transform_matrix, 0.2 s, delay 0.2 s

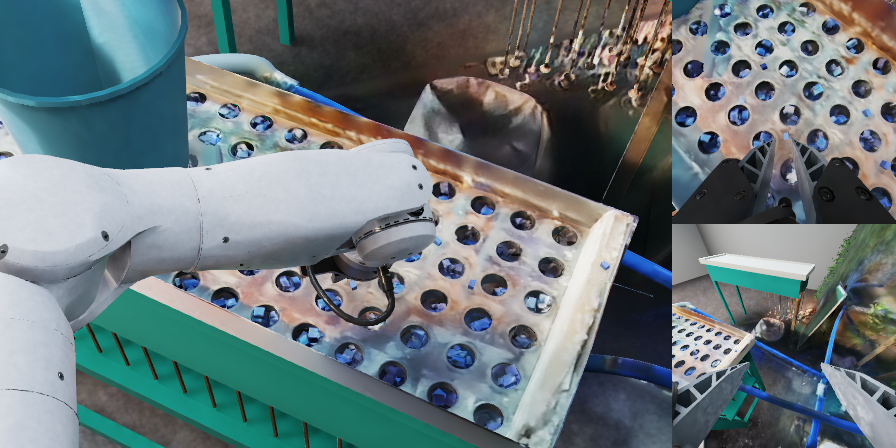R 554 -292 240, 78 22 -59, 29 -96 2, 82. L 529 198 40, 26 24 -94, 61 -79 -3, 17. Camera 3 2 865, 57 23 -79, 36 -93 -2
right matrix: 0.556 0.287 0.781 0.554 0.186 -0.958 0.219 -0.292 0.810 0.023 -0.585 0.240; gripper: 0.082
left matrix: 0.746 0.615 0.256 0.529 0.568 -0.788 0.239 0.198 0.349 -0.033 -0.937 0.040; gripper: 0.017

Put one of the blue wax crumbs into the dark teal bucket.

left matrix: 0.720 0.642 0.264 0.533 0.589 -0.766 0.256 0.198 0.367 -0.029 -0.930 0.039
